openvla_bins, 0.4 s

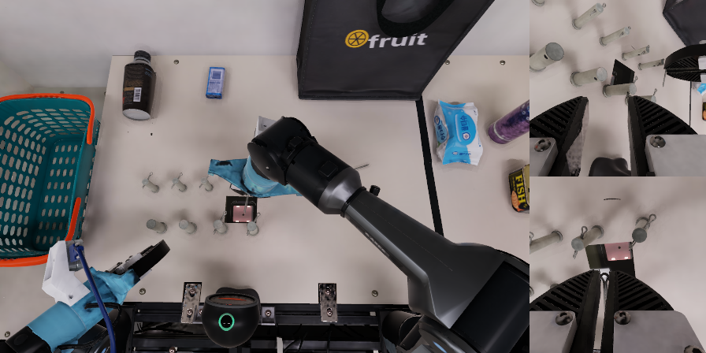R -29 27 610, -21 25 95, 96 23 15, 7. L -193 132 555, 49 -43 75, 68 -35 -65, 32. Camera 691, -1 -29 -96

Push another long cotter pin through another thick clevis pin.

88 131 123 129 132 163 6 128 128 128 128 128 128 88
